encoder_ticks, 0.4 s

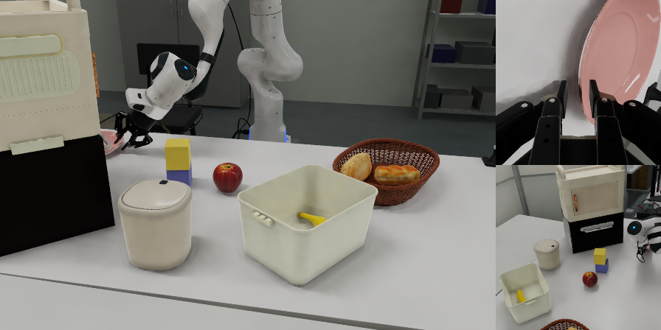R joints -15 11 -17 -132 -71 145 29, 450 -376 31, 0 -68 -74, 2 -74 68, 27. Camera 1601 358 542, -88 -24 -41, -27 96 0
1881,2171,1855,547,1236,3701,2375,27

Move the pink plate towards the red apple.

1881,2194,1852,568,1231,3706,2388,24
